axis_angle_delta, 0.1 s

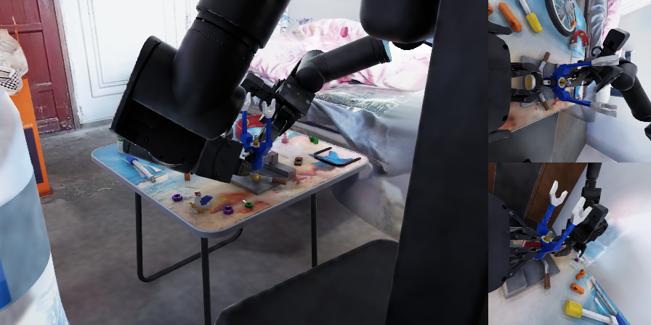R 351 -27 80, -40 84 -36, 70 3 -72, 16. L 340 57 49, 3 -87 -49, -100 -4 2, 33. Camera -349 657 461, 69 -61 -40, -66 -75 0

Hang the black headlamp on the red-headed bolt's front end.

right position: 0.0 0.0 0.0; rotation: 0.65 0.08 -0.75 0.1; gripper: 0.0
left position: 0.0 -0.1 0.1; rotation: -0.54 -0.84 -0.01 0.4; gripper: 4.8
